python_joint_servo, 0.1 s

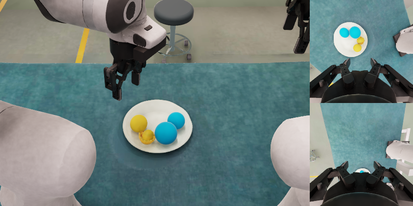R joints 0 -40 -1 -153 0 112 46, 328 -250 307, -2 1 -100, -100 1 2, 85. L joints -15 -19 -7 -161 -3 135 56, 313 125 157, -10 5 -99, -85 52 11, 68. Camera -253 34 705, 68 2 -73, 4 -100 0
right.servo_j([0.008, -0.691, -0.011, -2.674, 0.003, 1.956, 0.795])
right.gripper.move(0.085)
left.servo_j([-0.266, -0.337, -0.131, -2.805, -0.052, 2.360, 0.984])
left.gripper.move(0.068)

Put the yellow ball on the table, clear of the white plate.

left.servo_j([-0.282, -0.259, -0.145, -2.791, -0.053, 2.412, 1.002])
